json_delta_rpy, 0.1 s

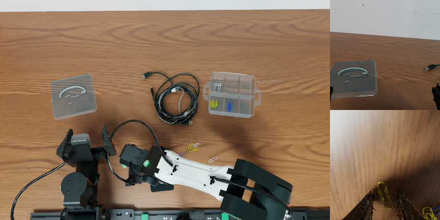R 134 69 16, -1 -1 -100, 99 10 -1, 17. L 240 270 166, 99 11 -13, 12 -99 2, 86. Camera 41 30 897, 34 3 -94, 1 -100 -3

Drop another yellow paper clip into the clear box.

{"right": {"position": {"x": 0.0, "y": -0.1, "z": -1.0}, "grip": 0.21}}
